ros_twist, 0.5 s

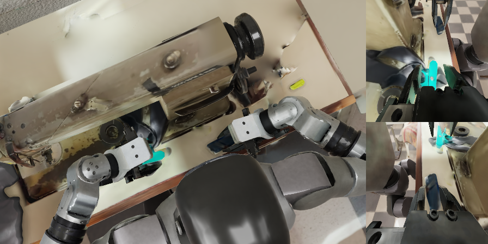R 119 -81 15, 0 77 -64, 100 0 0, 27. L 150 73 35, 0 -74 -67, -100 0 0, 44. Camera 30 52 912, 18 -7 -98, -36 -93 0

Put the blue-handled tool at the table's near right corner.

right_twist: {linear: {x: 0.004, y: -0.005, z: 0.030}, angular: {x: 0.00, y: 0.00, z: 0.00}}
right_gripper: {position: 0.000}
left_twist: {linear: {x: 0.000, y: 0.000, z: 0.000}, angular: {x: 0.00, y: 0.00, z: 0.00}}
left_gripper: {position: 0.045}
